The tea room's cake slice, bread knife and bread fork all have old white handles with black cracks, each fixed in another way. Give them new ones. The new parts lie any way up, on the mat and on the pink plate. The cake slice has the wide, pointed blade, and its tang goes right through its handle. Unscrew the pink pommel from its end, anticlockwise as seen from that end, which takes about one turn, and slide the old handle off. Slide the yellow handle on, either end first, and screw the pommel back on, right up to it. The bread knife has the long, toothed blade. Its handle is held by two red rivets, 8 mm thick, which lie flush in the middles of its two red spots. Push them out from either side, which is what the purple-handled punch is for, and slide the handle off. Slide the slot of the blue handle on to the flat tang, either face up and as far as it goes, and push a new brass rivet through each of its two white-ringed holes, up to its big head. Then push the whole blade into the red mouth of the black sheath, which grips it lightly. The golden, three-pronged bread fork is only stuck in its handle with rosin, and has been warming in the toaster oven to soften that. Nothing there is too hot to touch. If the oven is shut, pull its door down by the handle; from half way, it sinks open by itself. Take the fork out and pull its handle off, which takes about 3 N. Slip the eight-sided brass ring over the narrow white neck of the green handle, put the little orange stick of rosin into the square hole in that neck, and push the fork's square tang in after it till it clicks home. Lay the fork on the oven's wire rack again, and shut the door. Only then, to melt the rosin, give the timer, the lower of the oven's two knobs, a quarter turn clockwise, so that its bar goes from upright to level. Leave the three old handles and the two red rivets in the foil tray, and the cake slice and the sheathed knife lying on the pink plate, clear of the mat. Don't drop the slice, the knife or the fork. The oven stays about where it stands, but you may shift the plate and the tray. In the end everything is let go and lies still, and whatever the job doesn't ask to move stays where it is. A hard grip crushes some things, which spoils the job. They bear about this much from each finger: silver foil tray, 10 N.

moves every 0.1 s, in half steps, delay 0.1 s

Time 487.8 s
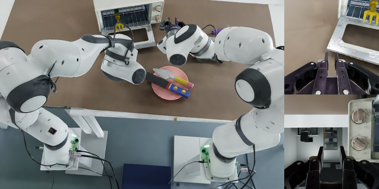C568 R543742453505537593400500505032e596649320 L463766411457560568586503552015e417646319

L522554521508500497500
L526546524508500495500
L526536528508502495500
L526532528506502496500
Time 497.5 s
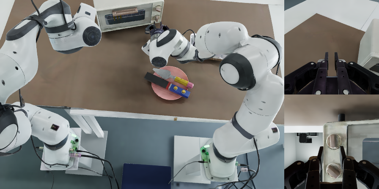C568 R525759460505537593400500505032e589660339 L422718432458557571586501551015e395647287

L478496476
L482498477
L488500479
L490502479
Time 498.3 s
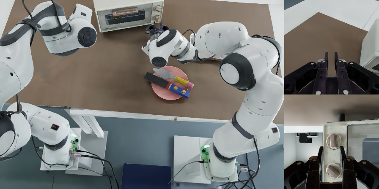C568 R525759460505537593400500505032e589660339 L419718429458558570586500551015e393648282

hold
L502502504
L502502504
L502502504
L502502504
L502502504
L502502504
L502502504
L502502504
R500502502 L502502504
R500504506 L502502504
R501508516 L502500504
R500510526 L502500504
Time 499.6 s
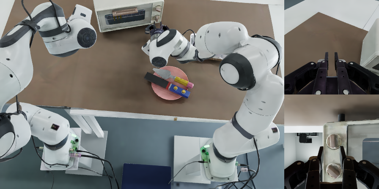C568 R525759460505537593400499505032e589660340 L419718428458558570586500551015e393648282

R500514534 L502498504
R503516536 L500496504
R502514530 L500496504
R502512528
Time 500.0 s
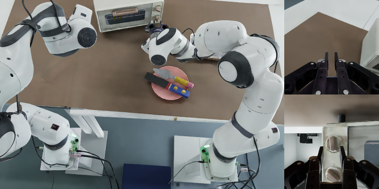C568 R526761464506538593400499506032e589662343 L419718429458558570586500551015e393648282

R500508524
R500504522
R500504522
R500504524
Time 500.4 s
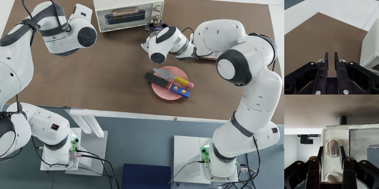C568 R526762466506538592400499507032e589664345 L419718429458558570586500551015e394648282

R499504520
R499504518
R499502512
R501500508
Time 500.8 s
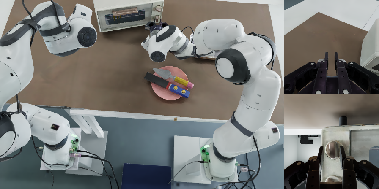C568 R526763468506538592400499507032e589665346 L419718429458558570586500551015e394648282

R500498506
R500496506
R500498504
R500498504
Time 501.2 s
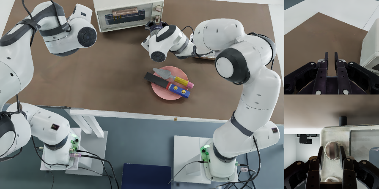C568 R526763469505537593400500505032e589665347 L419718429458558570586500551015e394648282

hold
hold
hold
R500500498500500502468
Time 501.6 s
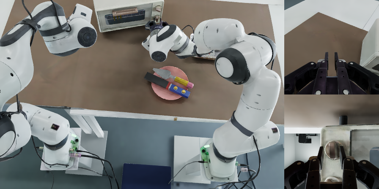C568 R526763469505537593400500505032e589665347 L419718429458558570586500551015e394648282

R500500498500500502468
R500500498500500500469
R504502500500502500485
R504502500500502500487
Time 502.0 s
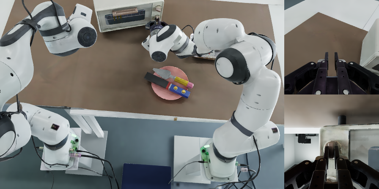C568 R525763469504537593400500504013e589665347 L419718429458558570586500551015e394648282

R504502500500502500487
R504502500500502500487
R504502500
R504502500
R504502500
R504502500
R504502500500504504490
R504502500500504506490
R504502500499510518490
R504502500500514528490
R504502500501518540490
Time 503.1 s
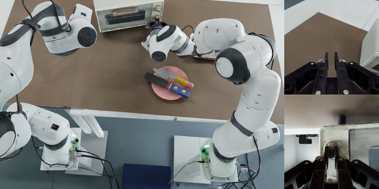C568 R525763469504537593400494507013e589665347 L419718429458558570586500551015e394648282

R504502500501520546490
R504502500502522550490
R504502500502524552490
R504502500502524552490
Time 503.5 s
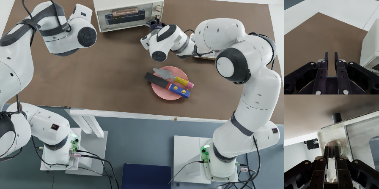C568 R525763469504538592406470516013e590666347 L419718429458558570586500551015e394648282

R504502500502524552490
R504502500504524552490
R504502500504524552490
R504502500504524552490
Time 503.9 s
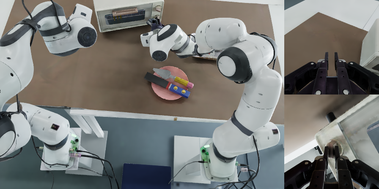C568 R525763469503539592419447525014e591666347 L419718429458558570586500551015e394648282

R504502500504526552490
R504502498504526550490
R504502498504526550490
R504502498504526550490
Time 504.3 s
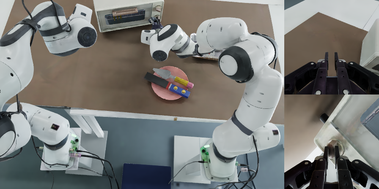C568 R525763469503539592439428532014e592666348 L419718429458558570586500552015e394648282

R504502498504526552490
R502500498504526550490
R502500498504526550490
R502500498505524548490
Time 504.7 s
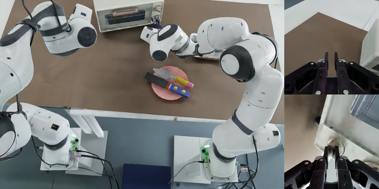C568 R526763469503539592464415538013e593666349 L419718429458558570586500552015e394648282

R502500500505522544490
R502500500504518534490
R502500500504514524490
R502500502503510514490
